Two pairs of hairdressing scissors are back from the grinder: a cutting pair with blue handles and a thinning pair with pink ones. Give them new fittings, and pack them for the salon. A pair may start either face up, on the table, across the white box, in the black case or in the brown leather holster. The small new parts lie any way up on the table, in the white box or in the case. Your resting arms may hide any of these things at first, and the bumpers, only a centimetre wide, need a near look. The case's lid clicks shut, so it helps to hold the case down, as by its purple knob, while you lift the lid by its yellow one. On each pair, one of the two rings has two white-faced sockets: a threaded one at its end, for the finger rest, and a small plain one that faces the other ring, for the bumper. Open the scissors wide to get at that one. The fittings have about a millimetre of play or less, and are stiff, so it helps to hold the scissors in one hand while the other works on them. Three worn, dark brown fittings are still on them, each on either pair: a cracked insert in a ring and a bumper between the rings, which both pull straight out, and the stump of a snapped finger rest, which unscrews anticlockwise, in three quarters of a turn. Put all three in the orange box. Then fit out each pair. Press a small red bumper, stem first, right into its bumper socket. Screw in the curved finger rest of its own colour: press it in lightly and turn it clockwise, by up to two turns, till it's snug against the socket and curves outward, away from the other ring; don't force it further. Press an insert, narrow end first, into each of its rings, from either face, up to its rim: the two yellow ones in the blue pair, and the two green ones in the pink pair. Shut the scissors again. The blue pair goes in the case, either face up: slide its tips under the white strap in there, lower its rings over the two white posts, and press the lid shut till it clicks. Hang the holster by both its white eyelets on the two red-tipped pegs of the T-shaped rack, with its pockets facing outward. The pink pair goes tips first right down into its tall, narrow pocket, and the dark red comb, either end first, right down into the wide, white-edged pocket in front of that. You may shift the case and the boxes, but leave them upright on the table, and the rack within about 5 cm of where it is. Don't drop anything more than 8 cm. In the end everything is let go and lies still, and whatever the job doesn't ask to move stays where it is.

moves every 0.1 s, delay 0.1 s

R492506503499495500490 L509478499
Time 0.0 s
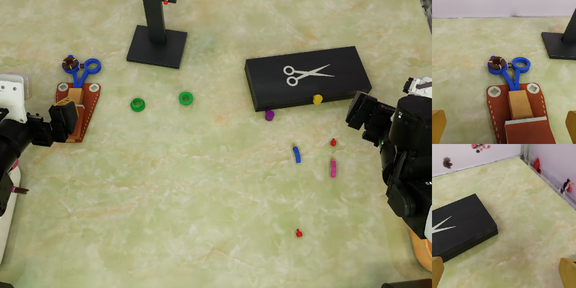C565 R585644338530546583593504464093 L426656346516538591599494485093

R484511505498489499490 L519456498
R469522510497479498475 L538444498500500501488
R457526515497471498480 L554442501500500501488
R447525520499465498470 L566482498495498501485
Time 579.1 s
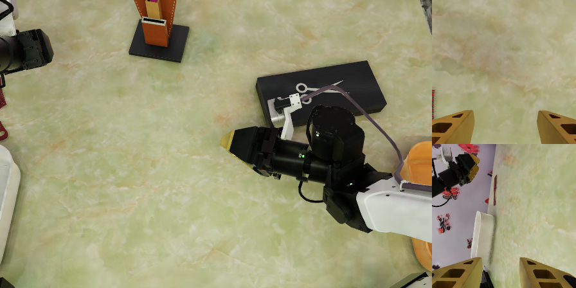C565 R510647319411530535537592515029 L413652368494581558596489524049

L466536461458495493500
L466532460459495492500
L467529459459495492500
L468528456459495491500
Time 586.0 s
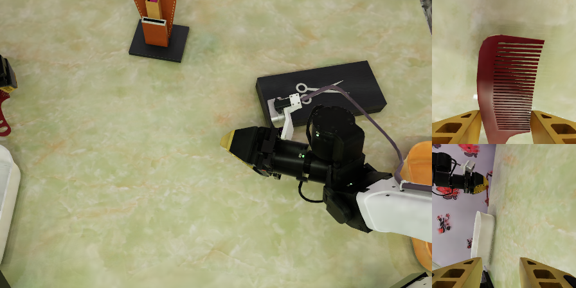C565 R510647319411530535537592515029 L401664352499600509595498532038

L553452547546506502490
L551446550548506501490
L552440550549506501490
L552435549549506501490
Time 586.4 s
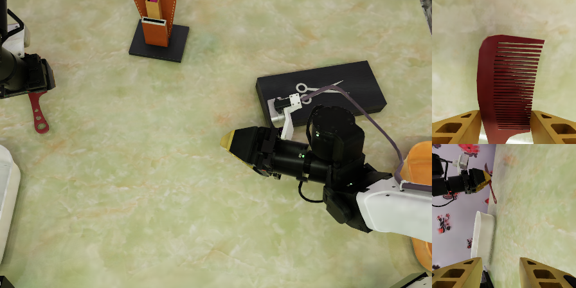C565 R510647319411530535537592515029 L421661357499591543598492519038

L551432547549505501490
L549429547549505500490
L548426545548504500490
L547423542548504499490
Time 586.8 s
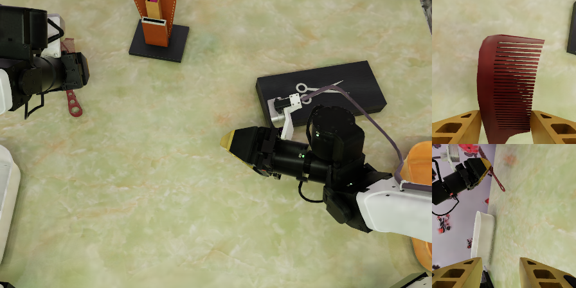C565 R510647319411530535537592515029 L436656364501575566599492507038

L548420540548504498490
L547419537548505498490
L547421535547505498490
L548427532545506499490
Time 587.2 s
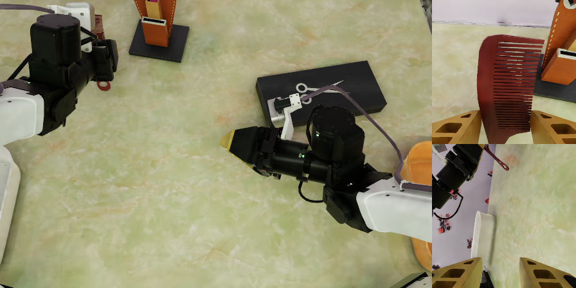C565 R510647319411530535537592515029 L450646372506549587600493497038

L549434528544506500490
L550433524544507500490
L543432521541506499490
L536428518538505497490
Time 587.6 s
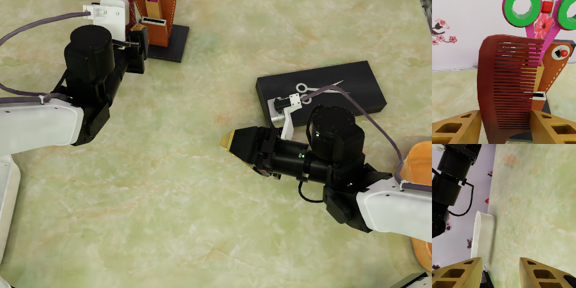C565 R510647319411530535537592515029 L465642379513523596599499487038

L523427515532502495490
L513432510526501494490
L507443506520500495490
L506452504516500495490
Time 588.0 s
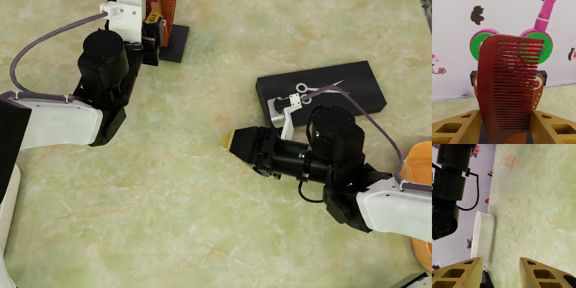C565 R510647319411530535537592515029 L471635382516506599599502484038

L506457504513501495490
L507460504512501495490
L506464503511501496490
L505474501508501497490
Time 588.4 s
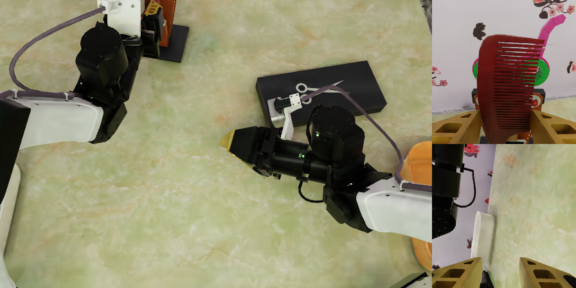C565 R510647319411530535537592515029 L472627383516497599599501484038

L502485499504501499490
L501493499
L500496499
L500496499
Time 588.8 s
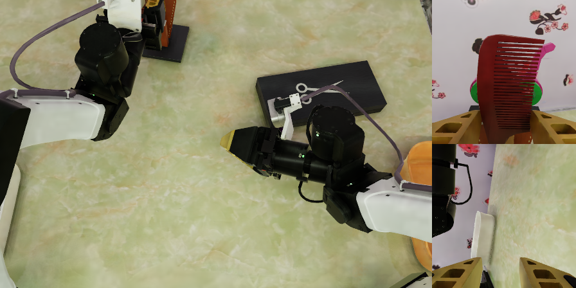C565 R510647319411530535537592515029 L473625383516494598599501484038

L500496499
L500496499
L500496499
L499496499
L499497500
L499498500
hold
L500503500
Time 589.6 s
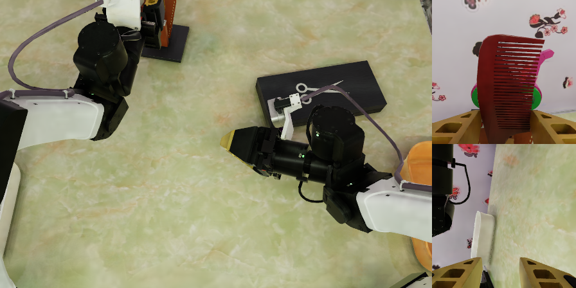C565 R510647319411530535537592515029 L473623383516492598599501484038

L500503500
L500503501
L500502501
hold
hold
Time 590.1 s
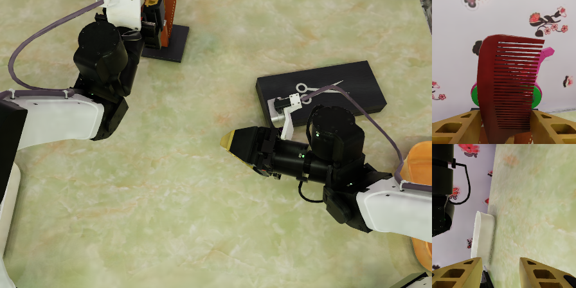C565 R510647319411530535537592515029 L473624383516493598599501484038

hold
hold
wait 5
L501502505
L502504511500500499490
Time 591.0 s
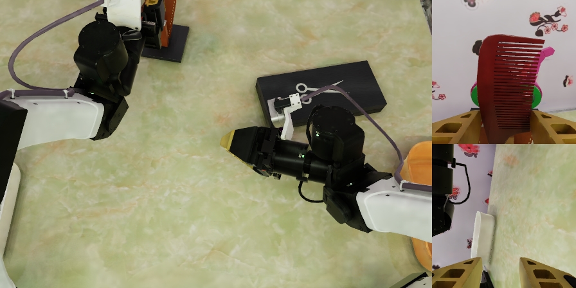C565 R510647319411530535537592515029 L473624384516493598599501484038

L502505510
L503514511
L503525512496500500490
L503529514495500501490
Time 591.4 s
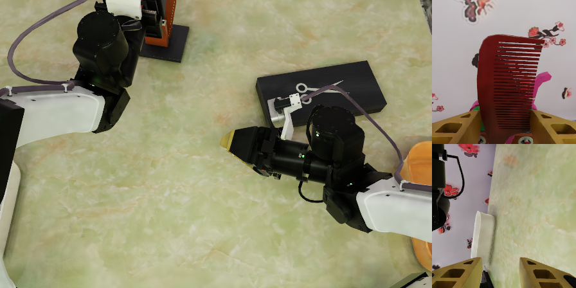C565 R510647319411530535537592515029 L474618386516488598599500484038

L502530512495500501490
L501530511495500501490
L501529511495500501490
L500529513495500500490
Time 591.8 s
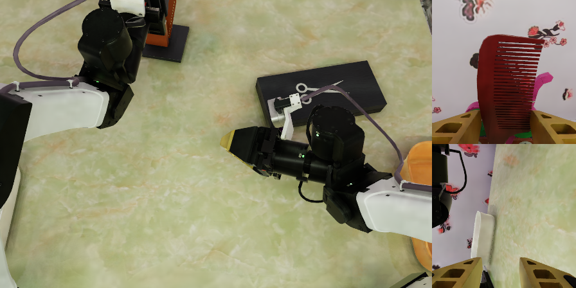C565 R510647319411530535537592515029 L475619388516488598599500484038

L500530514495500500490
L499530511494501501490
L499530508494501501490
L499529506494501501490
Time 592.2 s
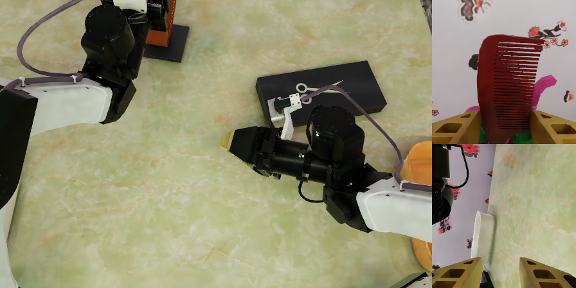C565 R510647319411530535537592515029 L475619390516487598599500484038

L499530506494500501490
L499529506494500501490
L499529506494500501490
L498526505495500501490
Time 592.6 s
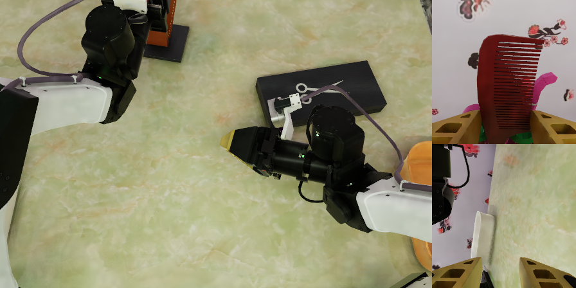C565 R510647319411530535537592515029 L475621390516489598599500484038

L498518504496500500490
L499506501
L501498499
L501496499
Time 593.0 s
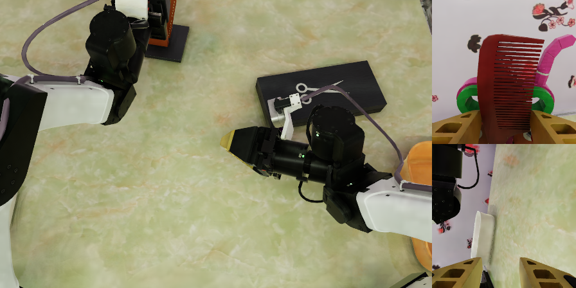C565 R510647319411530535537592515029 L474627392516494599599500484038

L501496499
L501496499
L501496499
L501496499
L501497499
L501497499
L501497499
L500497499
L500500499
L500504500
L500507500
L499511500
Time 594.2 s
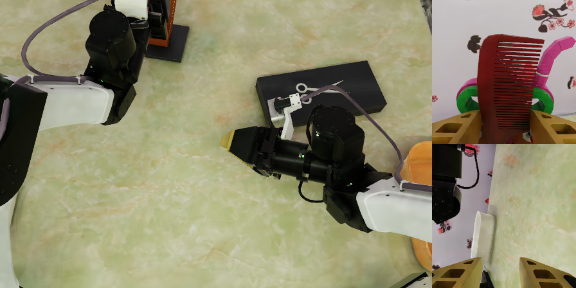C565 R510647319411530535537592515029 L474627392516493598599500484038

L500512500
L500515500499500500490
L500517500
L500518500
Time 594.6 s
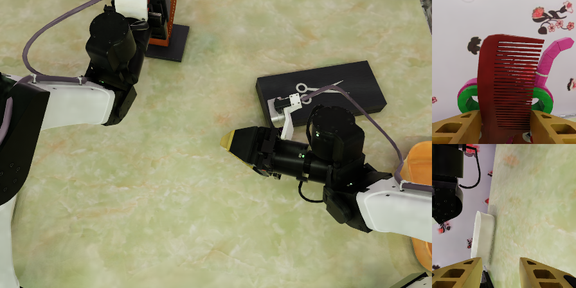C565 R510647319411530535537592515029 L474627392516492598599499484038

L500521500497500501490
L500523500497500501490
L500523500496500501490
L500522500496500501490
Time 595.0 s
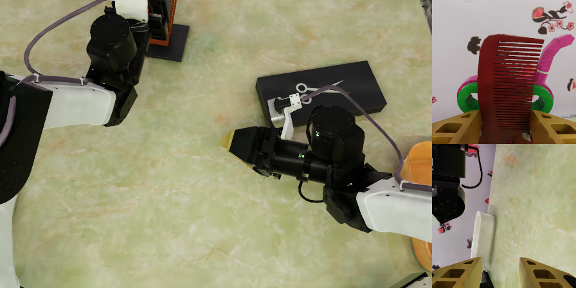C565 R510647319411530535537592515029 L474628392516491598599499484038

L500519500497500501490
L499515499
L499515499
L500514499
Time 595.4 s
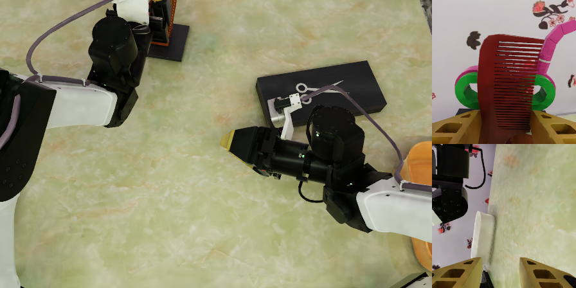C565 R510647319411530535537592515029 L474630392516492598599499484038

L500512499
L500510498
L499505498
L499502499
